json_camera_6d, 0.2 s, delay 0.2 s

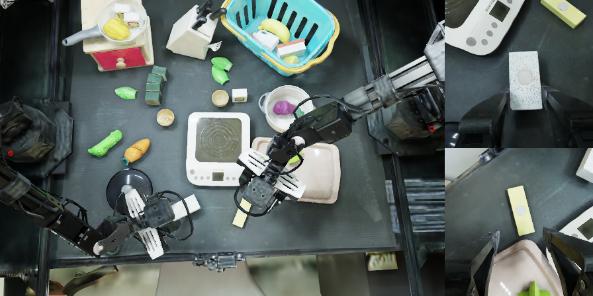R 74 112 817, -32 65 69, -82 -56 14, 49. L -105 149 841, 64 -15 75, 44 87 -21, 36. Camera 881, -1 -24 -97
{"right": {"position": [0.074, 0.112, 0.817], "rotation": [-0.473, 0.522, -0.710, -0.819, -0.557, 0.136], "gripper": 0.049}, "left": {"position": [-0.105, 0.149, 0.841], "rotation": [0.624, -0.468, -0.626, 0.442, 0.872, -0.210], "gripper": 0.036}}

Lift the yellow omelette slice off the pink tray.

{"right": {"position": [0.064, 0.120, 0.826], "rotation": [-0.391, 0.571, -0.722, -0.884, -0.451, 0.122], "gripper": 0.050}, "left": {"position": [-0.104, 0.154, 0.849], "rotation": [0.621, -0.479, -0.620, 0.455, 0.865, -0.213], "gripper": 0.000}}
